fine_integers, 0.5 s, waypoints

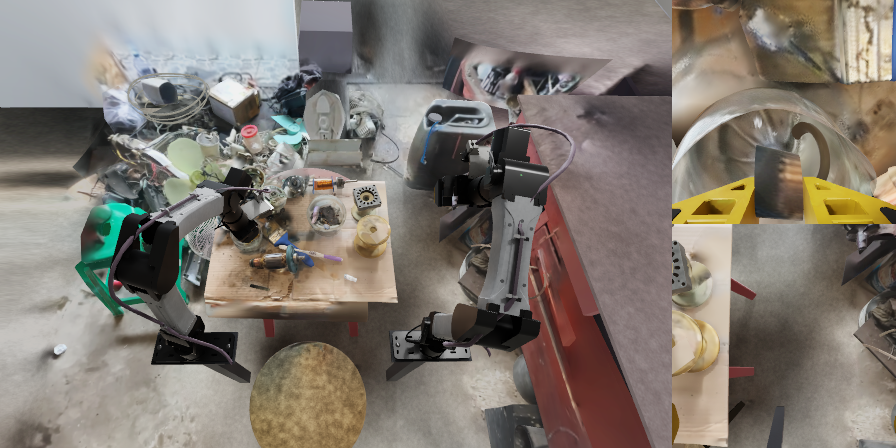R 273 -350 322, 48 1 -88, 1 -100 -1, 94. L 316 197 61, 11 -11 -99, -73 -68 -1, 17. Camera -184 -35 988, 50 -3 -87, -1 -100 2
27252,-34975,32233,-30299,-134,-7811,9399,31608,19747,6098,28234,-12278,2238,1731

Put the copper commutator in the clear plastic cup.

27253,-34975,32236,-30293,-130,-7835,9400,31450,19567,5989,28200,-12249,2182,0
